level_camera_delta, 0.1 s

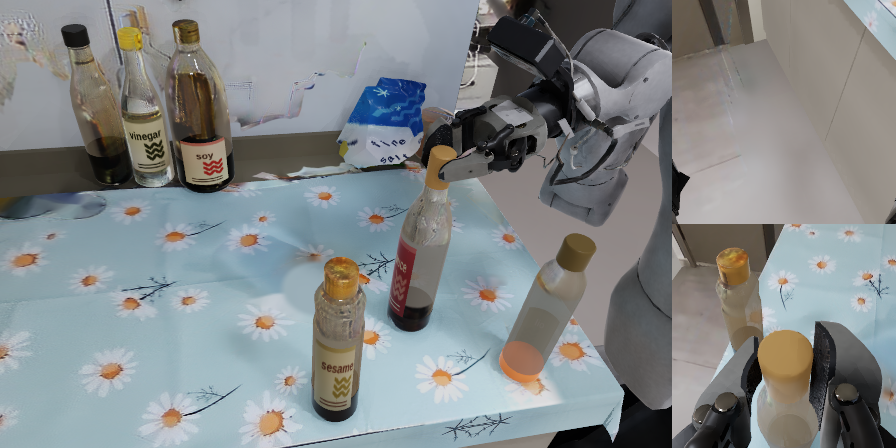R 124 297 453, -86 26 -44, -45 0 89, 28. L 281 367 8, -95 25 17, 17 -2 98, 121. Camera 546, 4 65 76, 100 -6 0

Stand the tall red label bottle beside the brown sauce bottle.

R500493500500500500472
